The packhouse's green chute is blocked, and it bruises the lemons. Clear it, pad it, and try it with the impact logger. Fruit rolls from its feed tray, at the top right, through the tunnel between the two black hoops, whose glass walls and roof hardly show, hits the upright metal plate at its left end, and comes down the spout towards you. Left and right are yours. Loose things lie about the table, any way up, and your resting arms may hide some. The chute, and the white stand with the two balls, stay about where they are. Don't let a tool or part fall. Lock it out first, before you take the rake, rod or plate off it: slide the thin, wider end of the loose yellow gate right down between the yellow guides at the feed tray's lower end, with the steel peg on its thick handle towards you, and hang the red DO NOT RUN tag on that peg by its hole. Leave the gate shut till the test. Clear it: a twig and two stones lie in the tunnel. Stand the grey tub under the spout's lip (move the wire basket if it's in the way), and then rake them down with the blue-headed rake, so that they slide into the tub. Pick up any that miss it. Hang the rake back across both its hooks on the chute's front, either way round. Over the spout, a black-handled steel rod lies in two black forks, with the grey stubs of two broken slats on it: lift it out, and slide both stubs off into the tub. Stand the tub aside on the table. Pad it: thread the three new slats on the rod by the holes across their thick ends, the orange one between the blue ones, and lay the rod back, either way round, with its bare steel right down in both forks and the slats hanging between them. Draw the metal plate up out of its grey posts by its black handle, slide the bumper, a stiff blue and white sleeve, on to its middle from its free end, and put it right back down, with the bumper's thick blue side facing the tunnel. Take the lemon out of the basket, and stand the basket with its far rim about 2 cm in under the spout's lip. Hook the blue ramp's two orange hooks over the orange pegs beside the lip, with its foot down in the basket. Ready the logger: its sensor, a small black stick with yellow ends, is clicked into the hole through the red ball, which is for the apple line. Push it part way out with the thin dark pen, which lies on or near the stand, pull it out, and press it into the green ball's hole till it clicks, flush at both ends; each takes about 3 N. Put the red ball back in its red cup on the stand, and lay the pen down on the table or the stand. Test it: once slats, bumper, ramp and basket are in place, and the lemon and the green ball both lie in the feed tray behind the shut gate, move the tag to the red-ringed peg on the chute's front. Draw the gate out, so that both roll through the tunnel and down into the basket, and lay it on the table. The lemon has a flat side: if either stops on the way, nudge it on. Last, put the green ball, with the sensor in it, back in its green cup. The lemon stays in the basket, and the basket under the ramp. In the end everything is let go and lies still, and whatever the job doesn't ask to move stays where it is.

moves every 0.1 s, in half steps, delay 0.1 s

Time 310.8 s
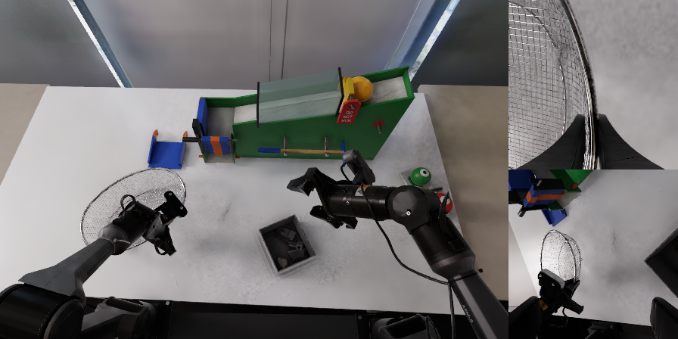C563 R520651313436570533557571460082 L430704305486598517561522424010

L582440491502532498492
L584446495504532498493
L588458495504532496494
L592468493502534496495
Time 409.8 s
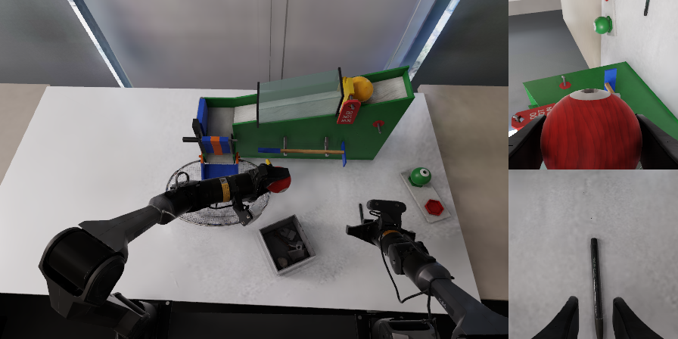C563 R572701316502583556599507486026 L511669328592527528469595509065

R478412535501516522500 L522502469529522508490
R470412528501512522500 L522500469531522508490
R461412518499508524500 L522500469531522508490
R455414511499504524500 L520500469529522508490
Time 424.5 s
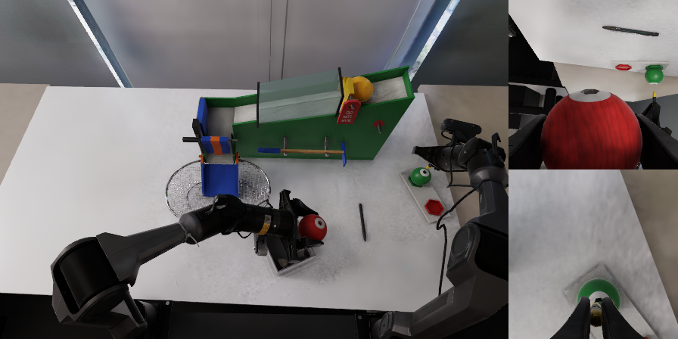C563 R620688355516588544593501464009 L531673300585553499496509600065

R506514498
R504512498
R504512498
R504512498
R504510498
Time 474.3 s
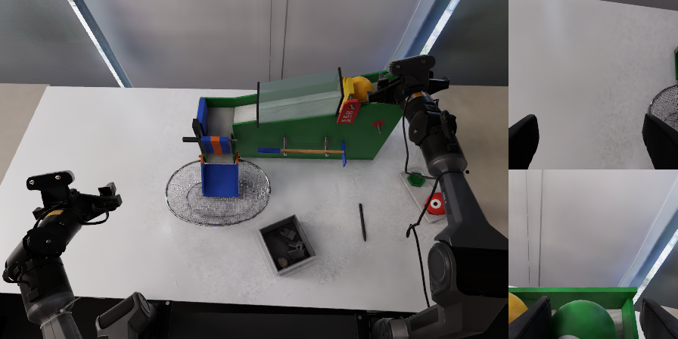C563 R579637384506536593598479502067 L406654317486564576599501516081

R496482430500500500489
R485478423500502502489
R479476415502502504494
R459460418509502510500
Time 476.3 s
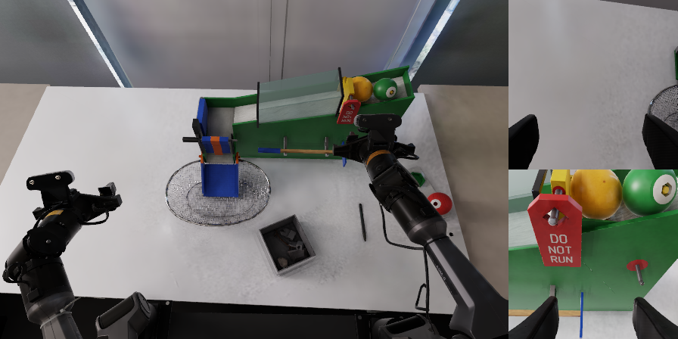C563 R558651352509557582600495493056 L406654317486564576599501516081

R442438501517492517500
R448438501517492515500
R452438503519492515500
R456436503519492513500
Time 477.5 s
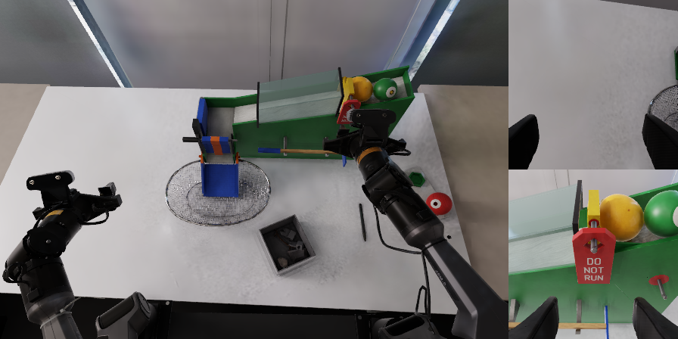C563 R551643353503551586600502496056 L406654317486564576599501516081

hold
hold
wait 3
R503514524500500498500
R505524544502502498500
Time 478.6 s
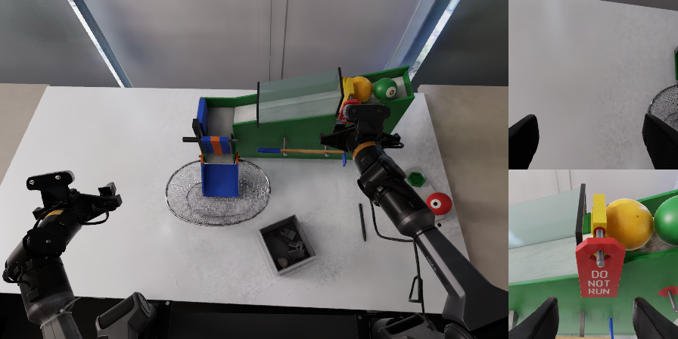C563 R551646360502549587600502496056 L406654317486564576599501516081

R508520536
R508516526
R507514524
R507514522
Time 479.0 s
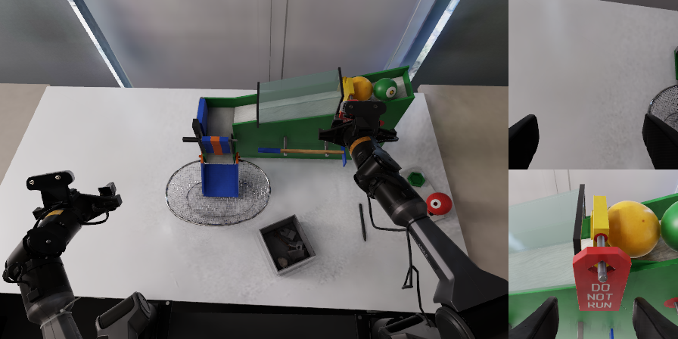C563 R551648363503548587600501496056 L406654317486564576599501516081

R507516524
R507516524
R509516523500500498500
R509514517
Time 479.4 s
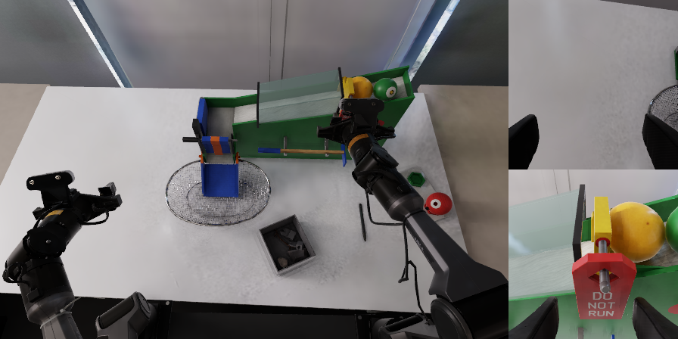C563 R551649366503548587600501496056 L406654317486564576599501516081

R509512512
R509510510
R508510508
R508510508498502498473
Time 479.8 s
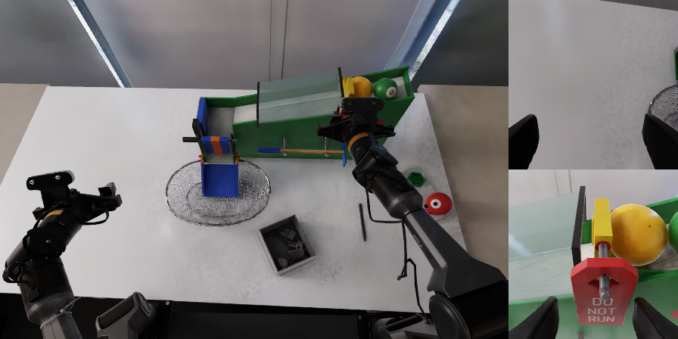C563 R551650367502548588600502496056 L406654317486564576599501516081

R508510508498502498473
R506508506500502498486
R506506504500502498489
R504506502498502498489
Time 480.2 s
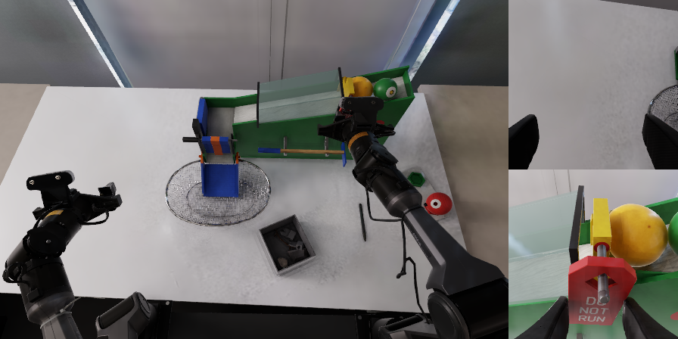C563 R551650368503547588600501496041 L406654317486564576599501516081

R504506500498502498489
R504506498
R504506498
R504506498
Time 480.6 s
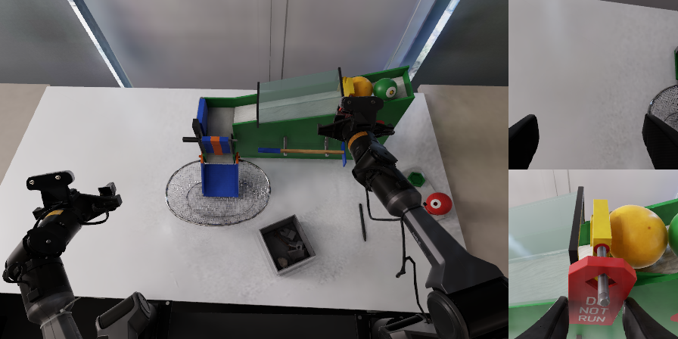C563 R551650368503547588600501496041 L406654317486564576599501516081

R504504498
R504504498
R502504498
R502504498
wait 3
R498496494
R495488488500498500490
R495488476
R496488468
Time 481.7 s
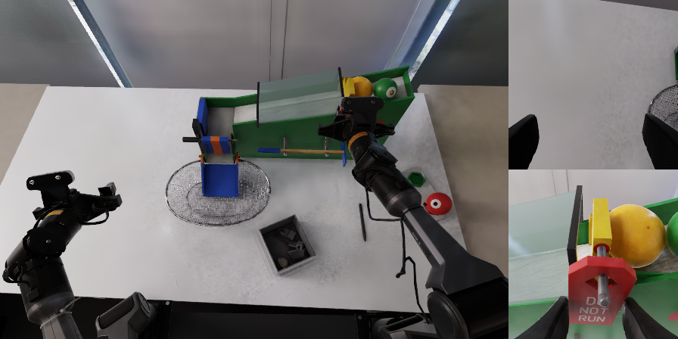C563 R552650367504548587600500495041 L406654317486564576599501516081

R493486458
R493482452
R501510458496494502490
R510544463490490503490
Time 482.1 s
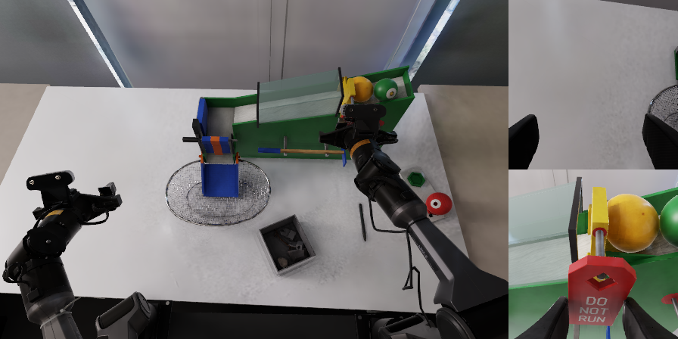C563 R552651360504550587600500496041 L406654317486564576599501516081

R509540477490490503490
R510538493496486506490
R514536505500484506490
R519544511502484508490
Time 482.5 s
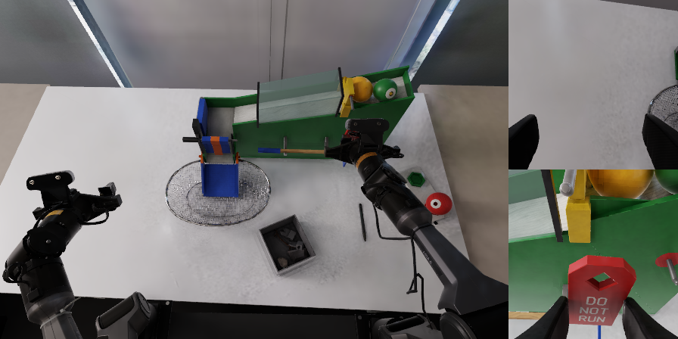C563 R557662357501557582600500498041 L406654317486564576599501516081

R533546514504488506490
R543540515510492505490
R547530515512496505490
R527512514514496503490
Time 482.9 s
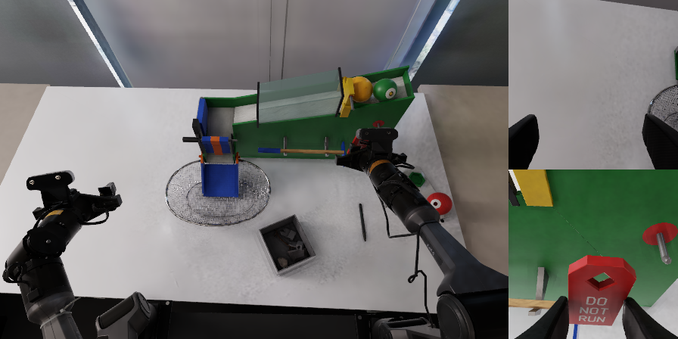C563 R566673357498559581600502501041 L406654317486564576599501516081

R523500513514500501490
R525492513516502499490
R529490512516504499490
R527490512516502499490
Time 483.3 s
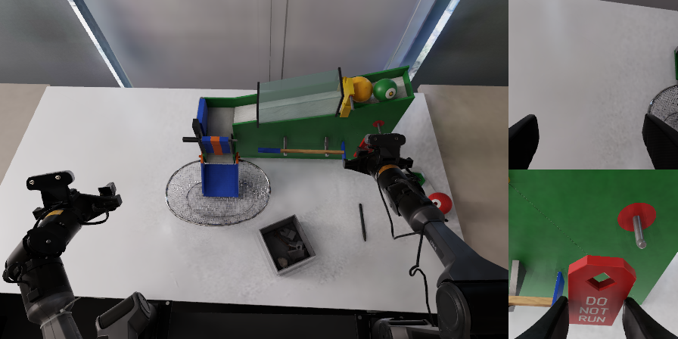C563 R571676357499558582600503499041 L406654317486564576599501516081

R521486513516502499490
R517484511514502499490
R515482511514500497490
R515482511514500497490
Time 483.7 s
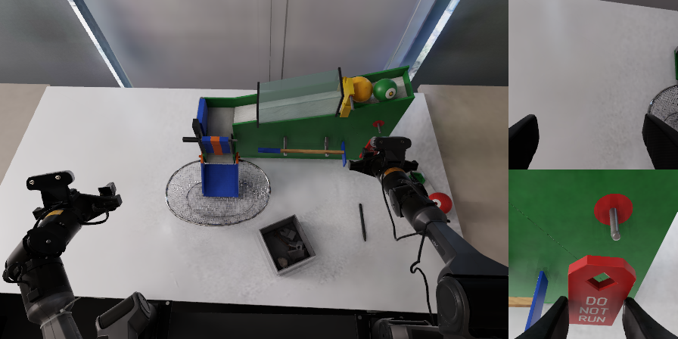C563 R574678357502556583600502497041 L406654317486564576599501516081

R515484511514502499490
R513482511514500499490
R507480512512500499490
R503478512512500499490
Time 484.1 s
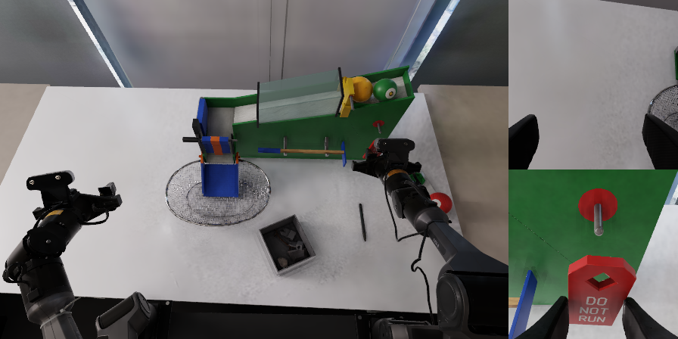C563 R577679357503555583600502495041 L406654317486564576599501516081

R499478512512498499490
R499478512512498499490
R497478510512498499490
R497478510510498499490
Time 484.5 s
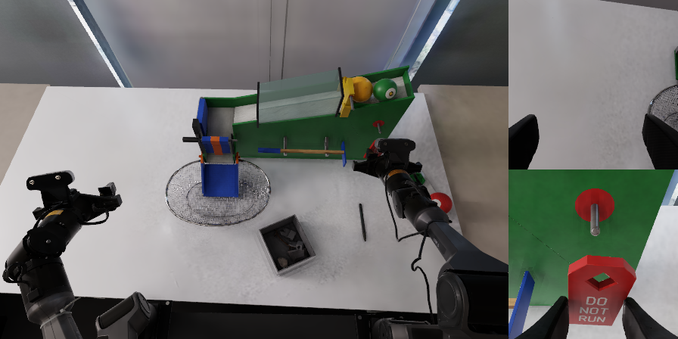C563 R577679358503554584600502495040 L406654317486564576599501516081

R498480508508498500490
R498486506
R500488504
R500490504
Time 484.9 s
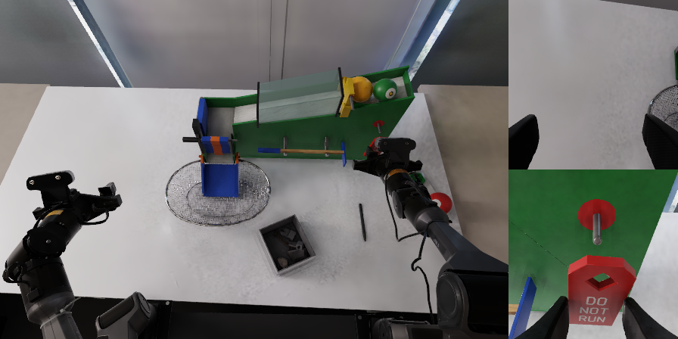C563 R577677358502552585600502496040 L406654317486564576599501516081

R500492502
R500492502
R500494502
R500494502
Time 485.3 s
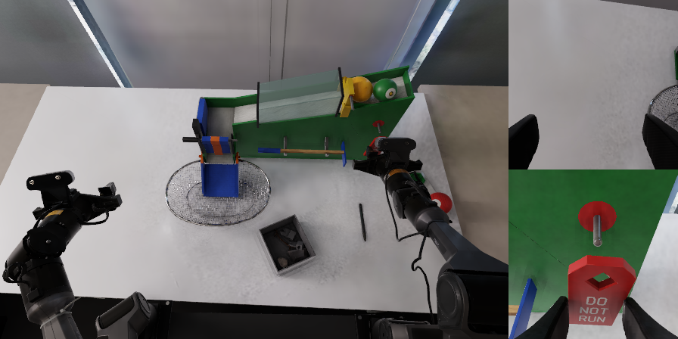C563 R577677358502552586600502496040 L406654317486564576599501516081

R500494502
R500496502
hold
hold
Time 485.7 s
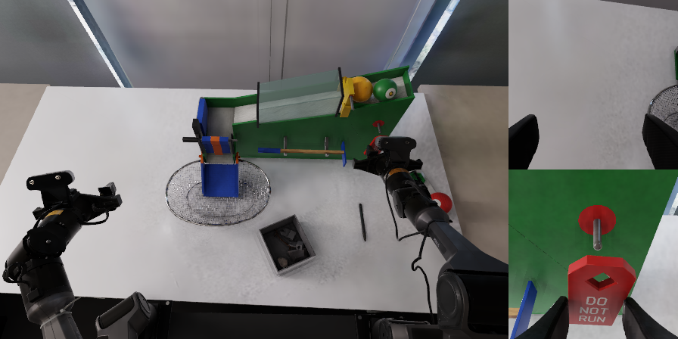C563 R577677359502551586600502496040 L406654317486564576599501516081

hold
R500492504504498494490
R499484510505496490490
R498486508505496490490
R498490506504496496490
R496496502
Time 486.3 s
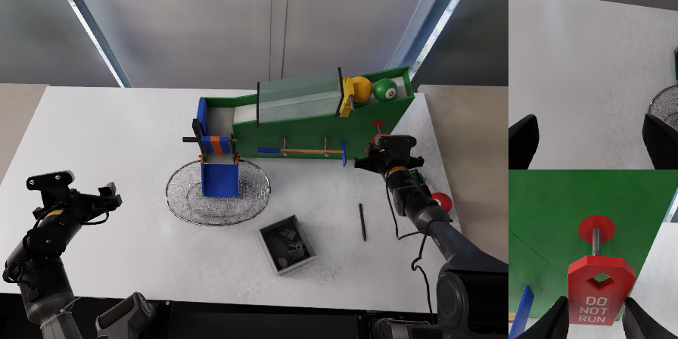C563 R577675360503550587600498498040 L406654317486564576599501516081

R496498502
hold
hold
hold
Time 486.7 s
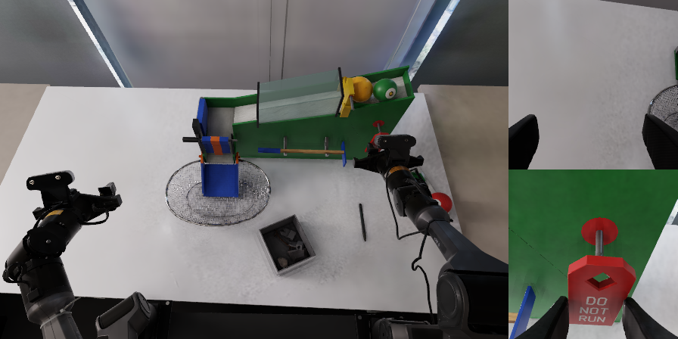C563 R576675360502549587600498499040 L406654317486564576599501516081

hold
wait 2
R498500508500500498490
R497500518502500496490
R497504522
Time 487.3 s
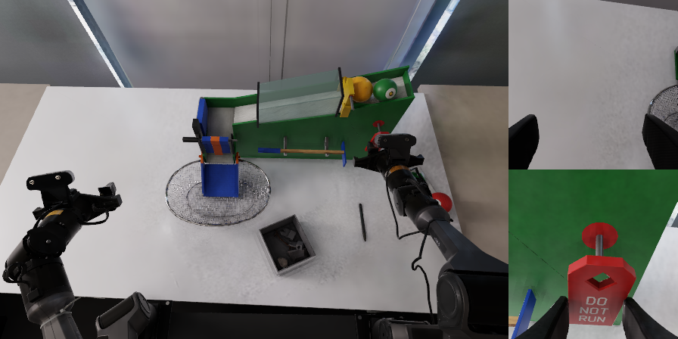C563 R577673361503548588600497498040 L406654317486564576599501516081

R495514524
R495518522
R493516524
R494516526
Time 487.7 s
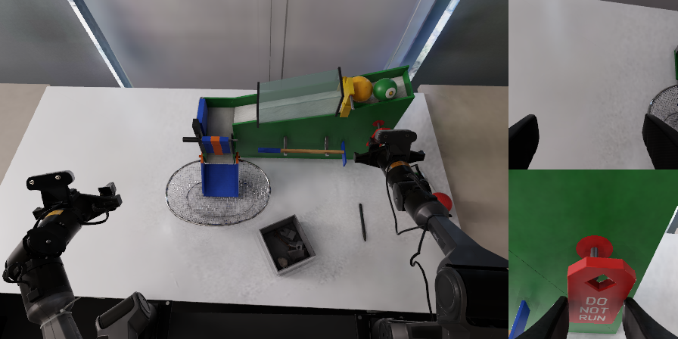C563 R578673364504547588600497497040 L406654317486564576599501516081

R494516526
R494514526
R495512518
R495512510
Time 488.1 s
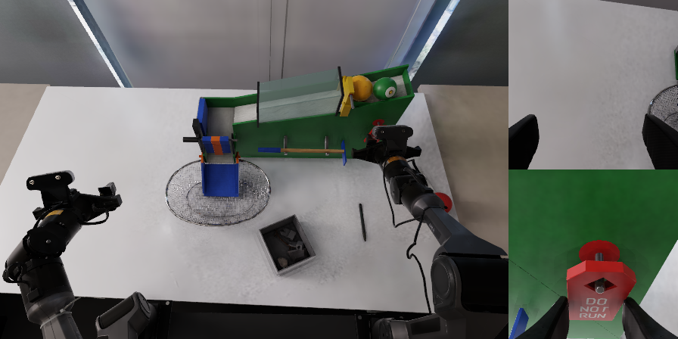C563 R577675368503547588600497498040 L406654317486564576599501516081

R494512504
R494512502
R494512500
R494512500
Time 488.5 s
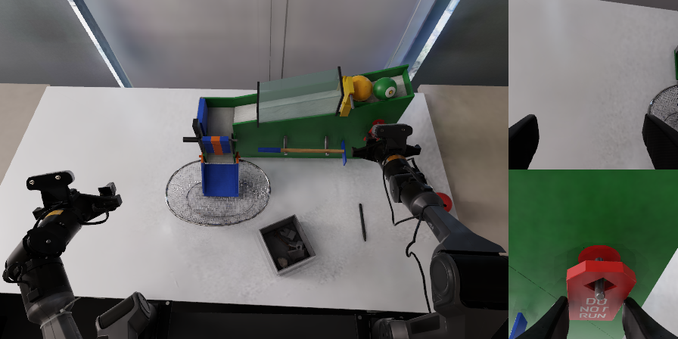C563 R577675368503547588600496498040 L406654317486564576599501516081

R496510500
R498506500
R498504500
hold
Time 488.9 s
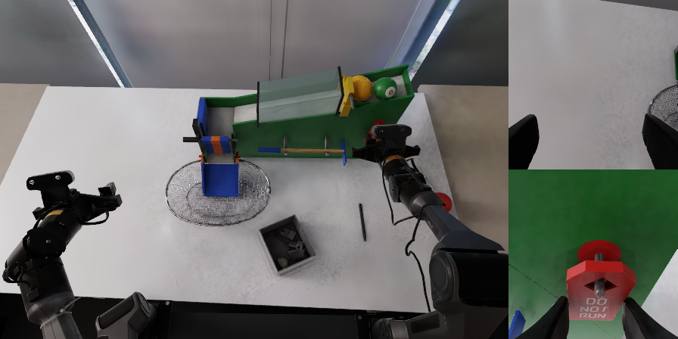C563 R577676368503548588600496498040 L406654317486564576599501516081

hold
hold
R500500500500500500514
R500500500500500500514
R500500500500500500509
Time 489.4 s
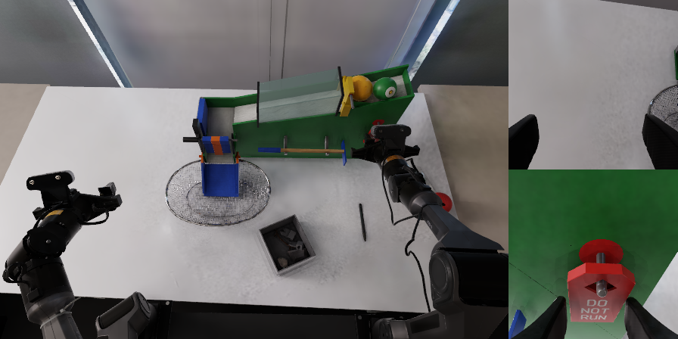C563 R577676368503548588600496498052 L406654317486564576599501516081

hold
hold
hold
hold
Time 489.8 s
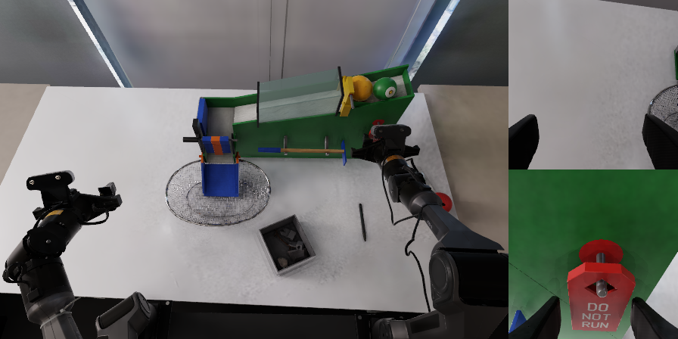C563 R577676368503548588600496498053 L406654317486564576599501516081

hold
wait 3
R500486474
R501472446
R501474446
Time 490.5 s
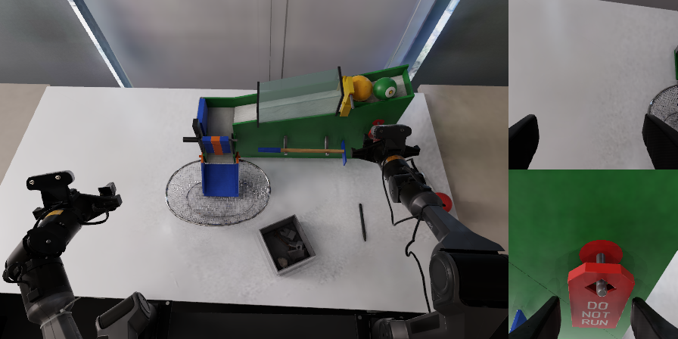C563 R577674366503547588600496499053 L406654317486564576599501516081

R489450455496502502467
R478426465494502502467
R467400480492502502481
R462380498492502504500
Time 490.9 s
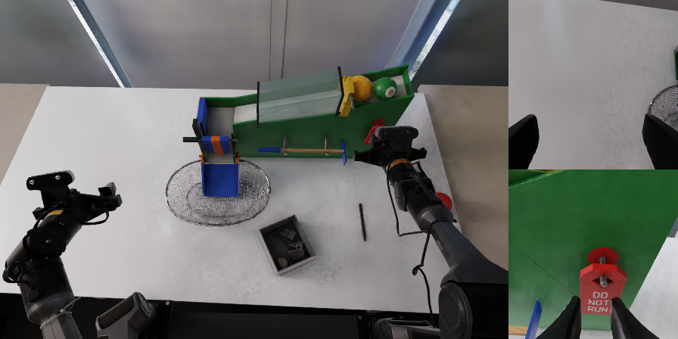C563 R574663361503548588600496499020 L406654317486564576599501516081

R458378509492504504500
R457384511490504505500
R451392513488504505500
R445396517486504505500
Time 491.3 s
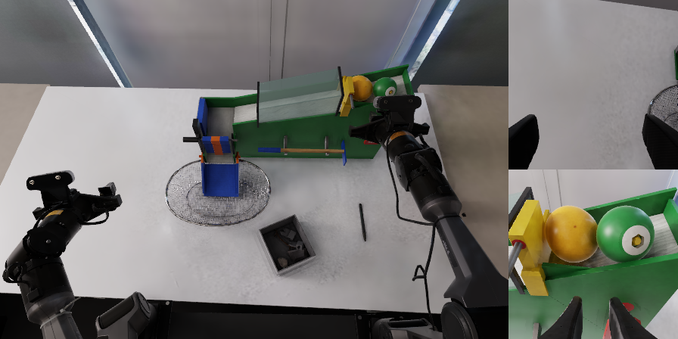C563 R565641365502550587600499499020 L406654317486564576599501516081

R451434517486504503500
R465472514486504503500
R475498510486504501500
R483504509488504501500
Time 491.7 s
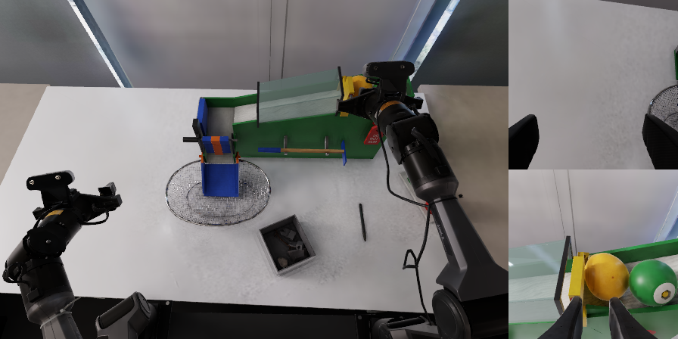C563 R556630369500553585600501499020 L406654317486564576599501516081

R488502507490504501500
R490500505494504500500
R492500504494504500500
R492500504494504500500
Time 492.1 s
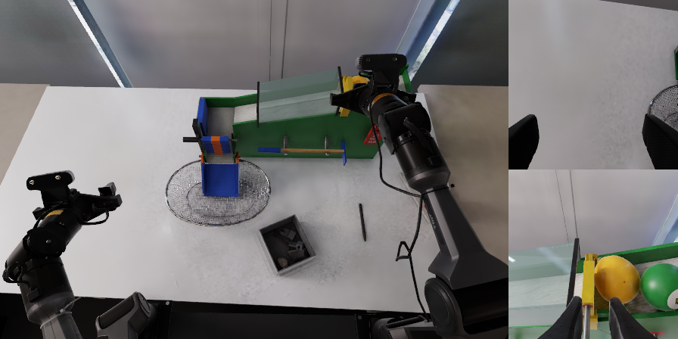C563 R553630371500556583600502499020 L406654317486564576599501516081

R494500504494504500500
R496500502494504500500
R500502500496504498500
R504504498496504498500
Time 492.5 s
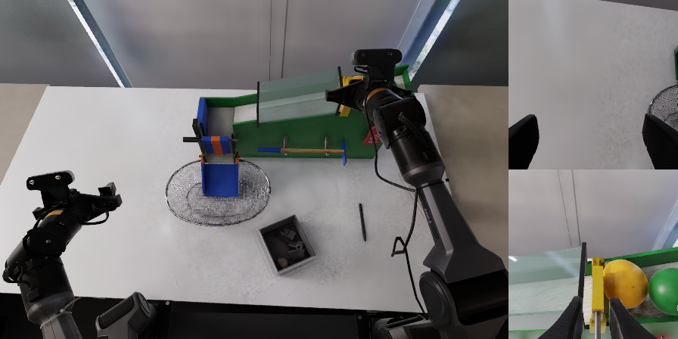C563 R551629372500557582600502498020 L406654317486564576599501516081

R508506498
R508508498
R508506498
R508506498
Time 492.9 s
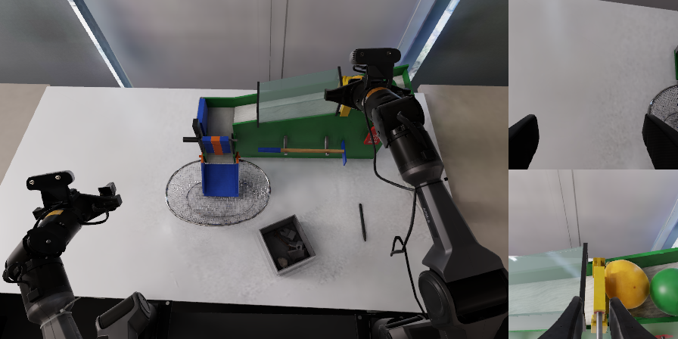C563 R551629372501557582600502498020 L406654317486564576599501516081

R506506498
R504504498
hold
hold
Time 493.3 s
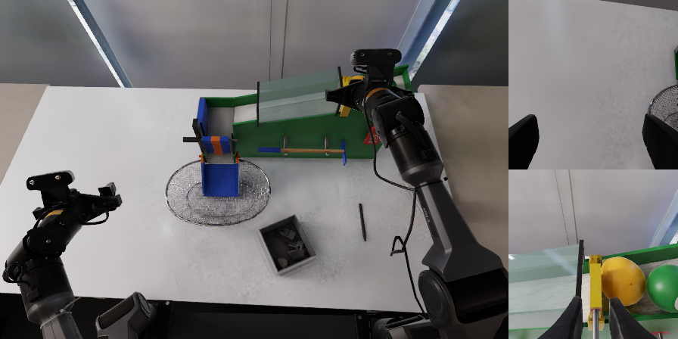C563 R552629371502558582600502497020 L406654317486564576599501516081

hold
R503516524
R505530542500500498500
R503530544
R505524544
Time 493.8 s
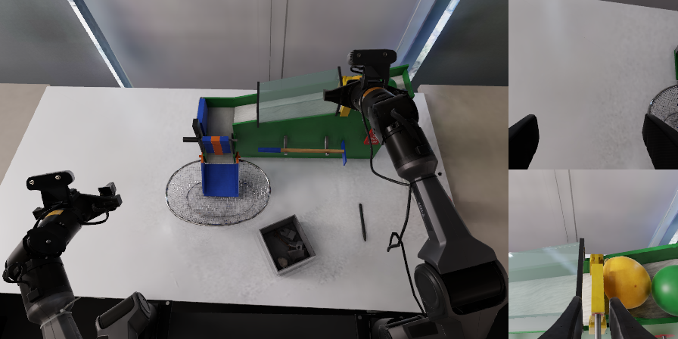C563 R551635375502560580600501497020 L406654317486564576599501516081

R507512542506500500500
R506506538508500500500
R506504532508500500500
R506500526506500500500
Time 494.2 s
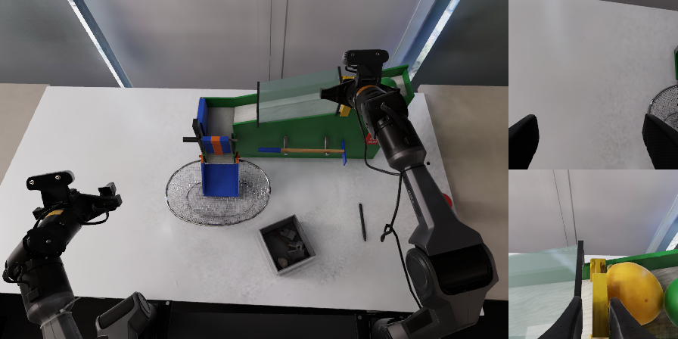C563 R551639381502560580600500497020 L406654317486564576599501516081

R505498522
R507496520
R507498522
R507498522
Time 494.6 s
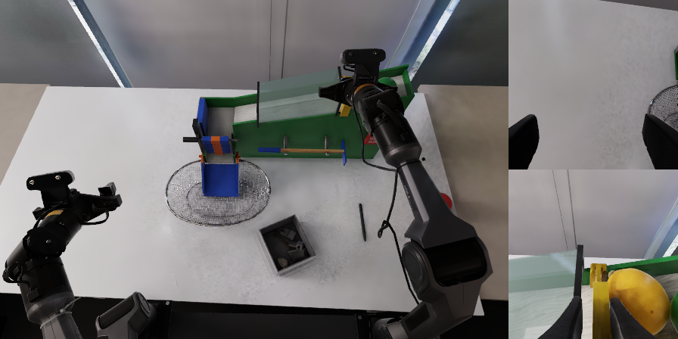C563 R551640383503559581600500497020 L406654317486564576599501516081

R505502522
R505502516
R505502512
R506502508
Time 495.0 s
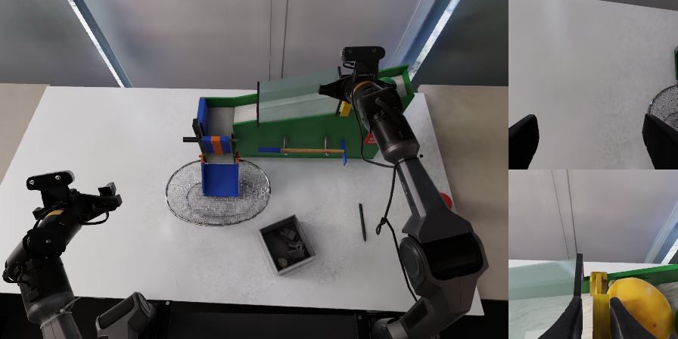C563 R551640385502558581600500497020 L406654317486564576599501516081

R506502506
R506502506
R506502506502500500485
R506502504502500500485
R502502502500498500494
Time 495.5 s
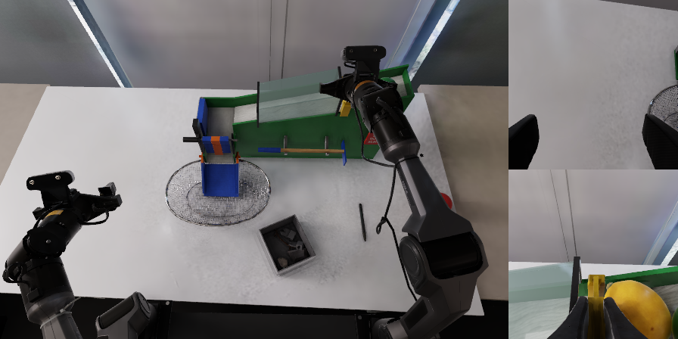C563 R552640386503557582600501496012 L406654317486564576599501516081

R500502502500498500494
R502502502500500500495
hold
hold
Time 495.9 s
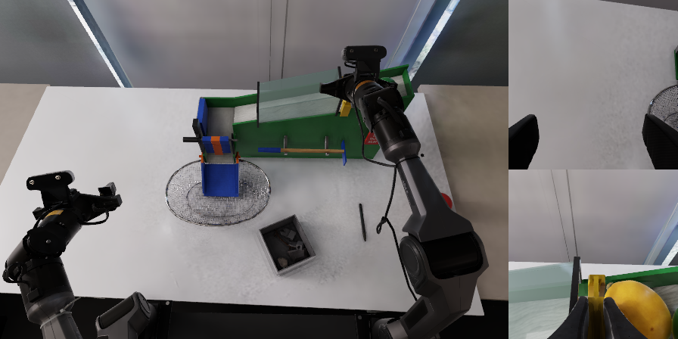C563 R552640386502558582600501497012 L406654317486564576599501516081

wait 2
R500490500
R500480500
R500472500
R500462498
R502464498
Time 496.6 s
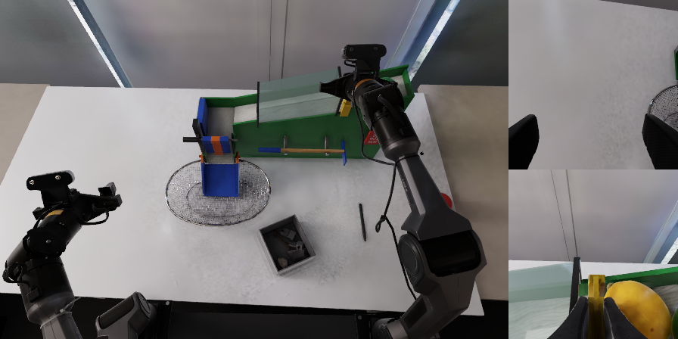C563 R552639386503559580600501496012 L406654317486564576599501516081

R500466498
R502468496506500500490
R502468496506500500490
R502468496506500500490
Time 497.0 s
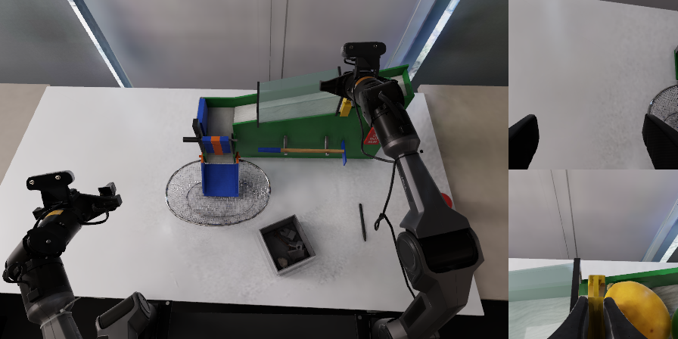C563 R552639386503560580600500496012 L406654317486564576599501516081

R502468496506500500490
R500472498506498500490
R500478498
R500482498
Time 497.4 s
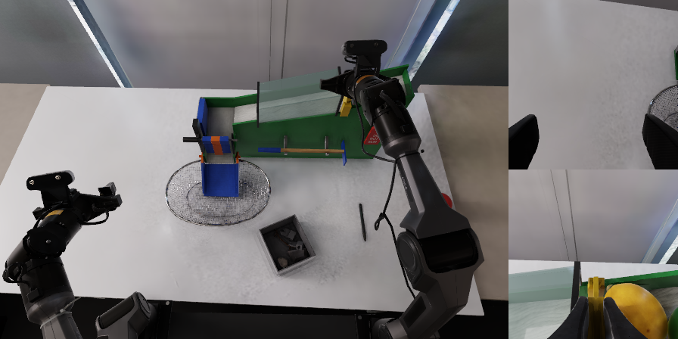C563 R552638386503560580600500497012 L406654317486564576599501516081

R502486498
R500486498
R500490498
hold
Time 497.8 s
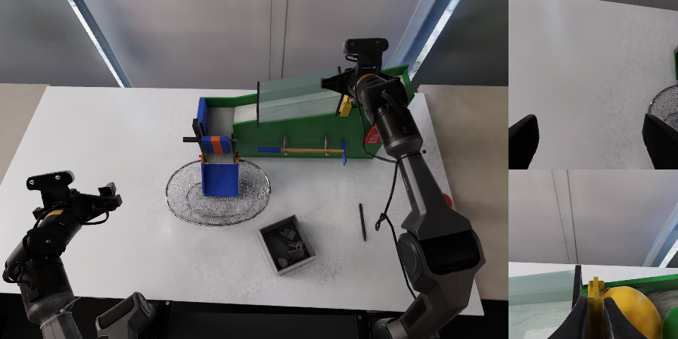C563 R552635386502558582600500497012 L406654317486564576599501516081

hold
R500506500
R500506500
R500504500
R500504500
R500504500
R500504500
R500504500
hold
R500482500
R500460498
R499438478
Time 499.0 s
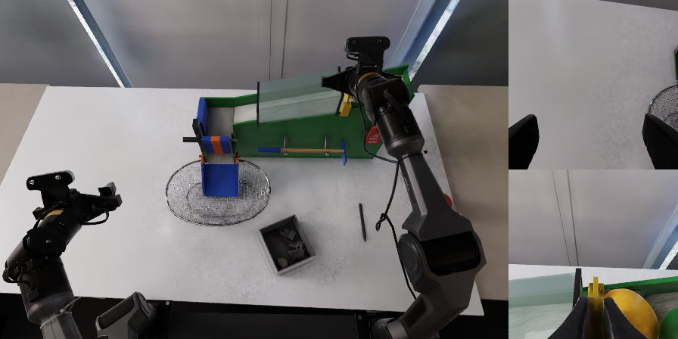C563 R552632386502557582600501497012 L406654317486564576599501517081

R497432458
R500462432
R503484414494500500490
R500500406
